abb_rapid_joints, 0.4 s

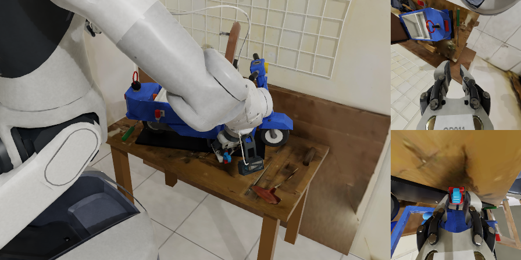R joints -57 -52 23 -63 116 39 -25, 404 -174 28, 10 41 -91, -97 25 1, 32. L joints 1 6 29 -125 130 -35 32, 271 298 312, 15 -41 -90, -55 72 -42, 20. Camera -219 -780 684, 54 64 -55, 76 -65 0
T_ROB_R: MoveAbsJ [-57.5,-51.9,22.9,-63.4,115.7,38.8,-24.9], vmax, fine, tool0;
T_ROB_R: g_MoveTo 31.6;
T_ROB_L: MoveAbsJ [0.5,6.4,29.1,-125.4,130.4,-34.9,32.2], vmax, fine, tool0;
T_ROB_L: g_MoveTo 20.3;

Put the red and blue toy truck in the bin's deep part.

T_ROB_R: MoveAbsJ [-62.8,-37.6,29.4,-97.5,129.9,20.6,-47.1], vmax, fine, tool0;
T_ROB_R: g_MoveTo 18.2;
T_ROB_L: g_MoveTo 20.2;
